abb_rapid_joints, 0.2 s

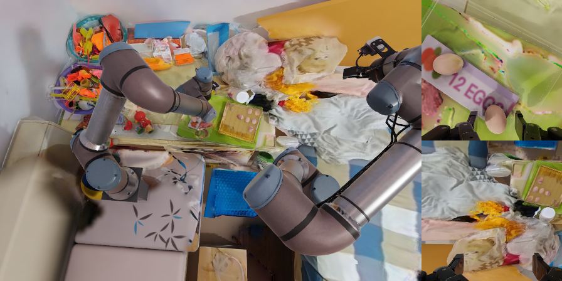R joints 46 -126 111 -94 -70 -42, 376 -474 598, 46 4 -89, -3 100 3, 88. L joints 43 -47 106 -148 -90 29, 499 78 72, 0 0 -100, 97 24 0, 52. Camera -154 8 1295, 34 2 -94, 7 -100 1
T_ROB_R: MoveAbsJ [45.6,-125.5,111.1,-93.6,-70.1,-42.1], vmax, fine, tool0;
T_ROB_R: g_MoveTo 87.6;
T_ROB_L: MoveAbsJ [42.7,-47.5,106.2,-148.2,-89.6,29.1], vmax, fine, tool0;
T_ROB_L: g_MoveTo 51.5;

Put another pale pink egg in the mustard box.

T_ROB_L: MoveAbsJ [42.7,-46.9,106.0,-148.5,-89.6,29.3], vmax, fine, tool0;
T_ROB_L: g_MoveTo 52.3;
